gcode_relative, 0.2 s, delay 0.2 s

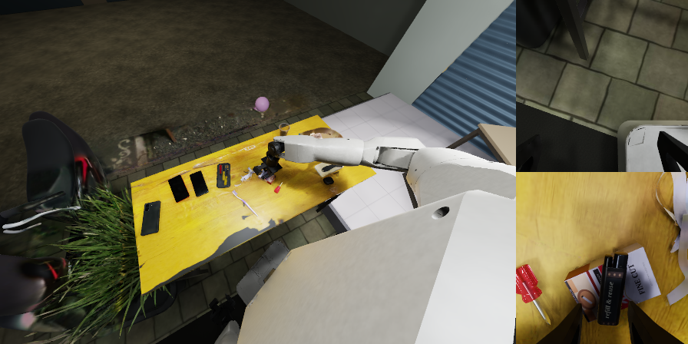R 442 -347 80, 4 14 -99, 98 -19 1, 36. L 190 305 -375, 58 1 -82, 0 -100 -1, 89. Base. Head -45 60. Camera 186 0 825, 35 -36 -86, -71 -70 1

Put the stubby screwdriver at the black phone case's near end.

T1 G91 G1 X-27.6 Y4.7 Z-2.2 A0.1 B-0.1 C6.0 S35.9
